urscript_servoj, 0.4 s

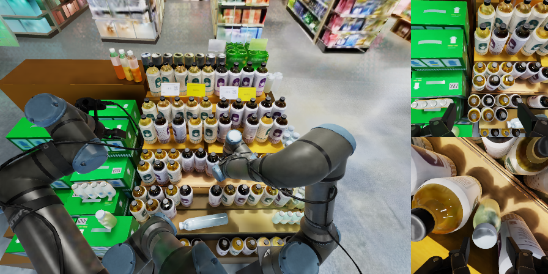R joints -56 -116 -118 -25 82 174, 559 -129 282, 20 -1 -98, -61 78 -13, 55. L joints -45 -55 -110 -85 72 40, 377 371 705, 47 -1 -88, 2 -100 3, 88. Camera -76 28 1259, 64 -2 -77, -1 -100 2
servoj([-0.9728, -2.0308, -2.0633, -0.4312, 1.4376, 3.0432]) # right
rq_move(94) # right
servoj([-0.7927, -0.9551, -1.9279, -1.4840, 1.2488, 0.6905]) # left
rq_move(0) # left

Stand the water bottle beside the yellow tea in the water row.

servoj([-0.9725, -2.0435, -2.0555, -0.4379, 1.4358, 3.0431]) # right
rq_move(93) # right
